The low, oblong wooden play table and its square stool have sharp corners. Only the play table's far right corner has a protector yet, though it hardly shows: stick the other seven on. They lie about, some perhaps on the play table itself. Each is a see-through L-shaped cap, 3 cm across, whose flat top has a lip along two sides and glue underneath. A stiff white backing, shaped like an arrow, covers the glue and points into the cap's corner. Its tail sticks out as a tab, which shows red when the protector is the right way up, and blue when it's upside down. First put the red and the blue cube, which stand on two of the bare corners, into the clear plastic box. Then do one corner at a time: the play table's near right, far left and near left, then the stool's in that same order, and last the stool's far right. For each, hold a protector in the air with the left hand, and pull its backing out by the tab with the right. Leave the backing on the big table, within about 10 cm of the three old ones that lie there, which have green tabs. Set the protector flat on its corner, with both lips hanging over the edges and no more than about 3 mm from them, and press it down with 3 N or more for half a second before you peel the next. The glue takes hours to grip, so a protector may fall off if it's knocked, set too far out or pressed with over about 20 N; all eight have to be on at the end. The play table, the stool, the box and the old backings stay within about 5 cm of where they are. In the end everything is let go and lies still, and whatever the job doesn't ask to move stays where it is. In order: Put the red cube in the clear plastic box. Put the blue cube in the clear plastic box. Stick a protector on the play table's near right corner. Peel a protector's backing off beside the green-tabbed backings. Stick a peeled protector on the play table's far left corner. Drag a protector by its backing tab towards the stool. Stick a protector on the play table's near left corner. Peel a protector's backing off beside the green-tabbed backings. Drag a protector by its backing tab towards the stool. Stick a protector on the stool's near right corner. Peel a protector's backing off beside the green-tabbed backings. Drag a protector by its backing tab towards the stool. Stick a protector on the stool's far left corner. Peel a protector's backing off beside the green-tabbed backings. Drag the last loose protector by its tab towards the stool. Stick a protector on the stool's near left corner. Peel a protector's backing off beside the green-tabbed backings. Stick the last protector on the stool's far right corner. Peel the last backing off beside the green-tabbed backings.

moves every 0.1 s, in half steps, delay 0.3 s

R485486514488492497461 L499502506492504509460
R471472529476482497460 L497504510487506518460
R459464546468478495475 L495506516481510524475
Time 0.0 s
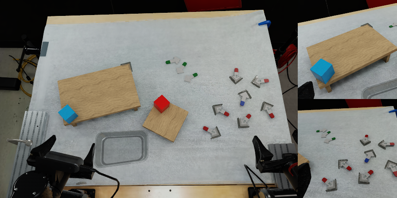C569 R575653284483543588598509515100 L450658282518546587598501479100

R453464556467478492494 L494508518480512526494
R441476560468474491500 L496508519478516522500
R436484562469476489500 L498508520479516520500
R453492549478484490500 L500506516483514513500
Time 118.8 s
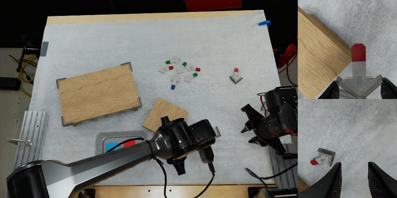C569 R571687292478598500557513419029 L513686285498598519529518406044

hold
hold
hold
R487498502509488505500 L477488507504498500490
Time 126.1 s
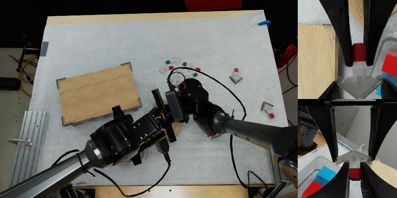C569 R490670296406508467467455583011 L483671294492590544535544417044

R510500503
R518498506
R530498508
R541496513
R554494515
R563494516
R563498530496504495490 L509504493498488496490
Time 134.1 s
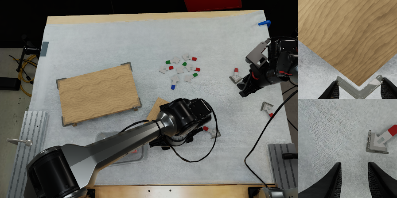C569 R576692336471593521572507569029 L516694289501600500595499531044

R561502441482524483500
R552500447483522485500
R549500448485522486500
R545500452484520488500
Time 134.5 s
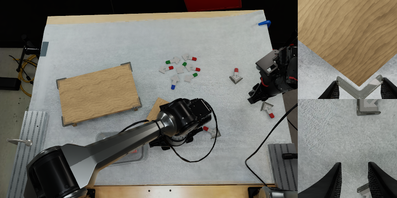C569 R585693328482597516581505558029 L516694289501600500595499531044

R543502455486518489500
R535502460487516490500
R529502466489512491500
R522502471491510492500
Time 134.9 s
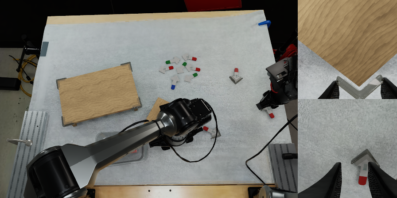C569 R594693321491599510588503547029 L516694289501600500595499531044

R519502476491508495500
R511500481495506497500
R509504485495504497500
R508508486493504496500
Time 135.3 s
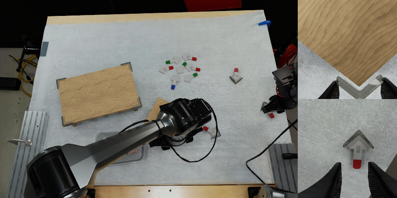C569 R598694317497600506591501541029 L516694289501600500595499531044

R509510485493504496500
R509514485493504496500
R507512488493502496500
R504508493
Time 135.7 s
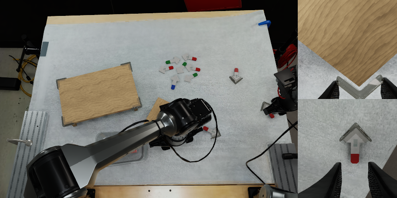C569 R600694315499600504592500538029 L516694289501600500595499531044

R502506497
R499506497
R499506497
R499504497
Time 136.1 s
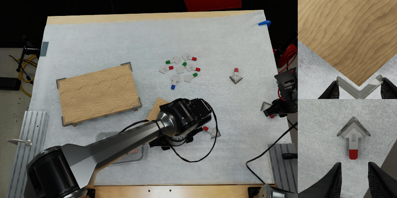C569 R601695314500600502593499537029 L516694289501600500595499531044

hold
hold
hold
hold
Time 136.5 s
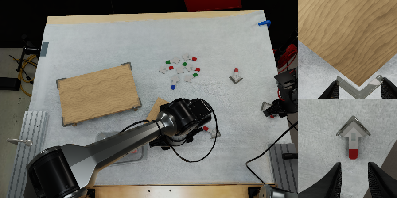C569 R601695313501600501593499537029 L516694289501600500595499530044

R501528498499502502500 L499502506
R502550497 L497502510
R502554497 L497502512
R503544499 L493502519
R502534504 L492502525
R502526504 L494502522
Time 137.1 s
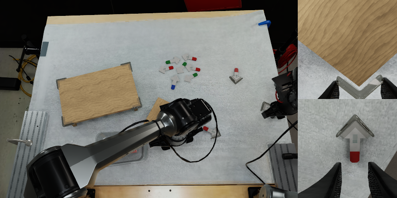C569 R601700312500600499593500537029 L516694289501600500595499530044

R502520504 L497502517
R502512504 L500506512
R502506504 L500514512
L498518508501498503490
